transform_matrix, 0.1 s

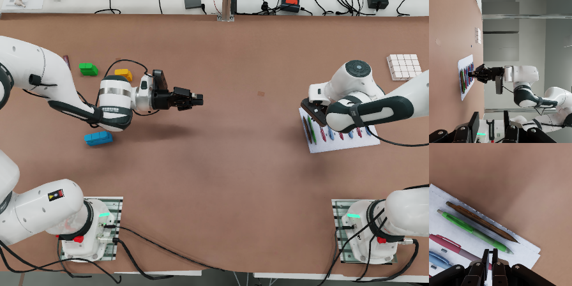R 406 -371 51, -1 -1 -100, 78 62 -1, 9. L 412 107 195, -1 -100 0, 0 0 100, 36. Camera -38 56 1038, 32 0 -95, 0 -100 0
right matrix: -0.623 0.782 -0.006 0.406 0.782 0.623 -0.014 -0.371 -0.008 -0.014 -1.000 0.051; gripper: 0.009
left matrix: 1.000 0.004 -0.007 0.412 -0.007 0.003 -1.000 0.107 -0.003 1.000 0.003 0.195; gripper: 0.036

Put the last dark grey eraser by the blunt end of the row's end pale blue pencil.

right matrix: -0.552 0.834 -0.005 0.400 0.834 0.552 0.003 -0.415 0.005 -0.003 -1.000 0.052; gripper: 0.000
left matrix: 1.000 0.003 -0.007 0.412 -0.007 0.004 -1.000 0.107 -0.003 1.000 0.004 0.195
